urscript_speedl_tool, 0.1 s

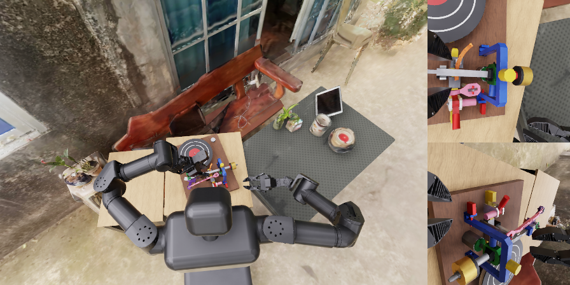R 158 1178 387, -86 49 11, -4 -29 95, 21. L -68 1120 441, 49 85 18, 33 1 -94, 36. Camera 1300, -2 87 49, 100 2 0

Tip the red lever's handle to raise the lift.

speedl(in_tool([0.026, -0.023, 0.052, -0.23, 0.02, -0.24]), a=5) # right
rq_move(202) # right
speedl(in_tool([0.000, 0.000, 0.000, 0.00, 0.00, 0.00]), a=5) # left
rq_move(157) # left
